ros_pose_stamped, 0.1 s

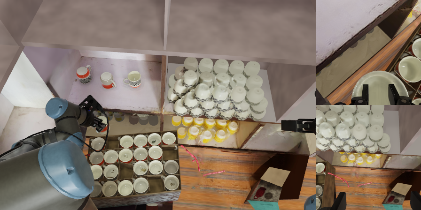R 372 -372 431, 48 -1 -88, -1 -100 1, 88. L 566 290 39, 25 -32 -91, -72 -69 5, 31. Camera 79 26 1027, 51 0 -86, 0 -100 0
right_pose: {position: {x: 0.3721, y: -0.3723, z: 0.4308}, orientation: {x: 0.969, y: -0.005, z: 0.246, w: 0.006}}
right_gripper: {position: 0.0876}
left_pose: {position: {x: 0.5664, y: 0.2896, z: 0.0391}, orientation: {x: 0.901, y: -0.378, z: 0.184, w: 0.103}}
left_gripper: {position: 0.0307}

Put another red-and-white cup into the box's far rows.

left_pose: {position: {x: 0.5346, y: 0.2573, z: 0.0066}, orientation: {x: 0.817, y: -0.537, z: 0.160, w: 0.136}}
left_gripper: {position: 0.0603}
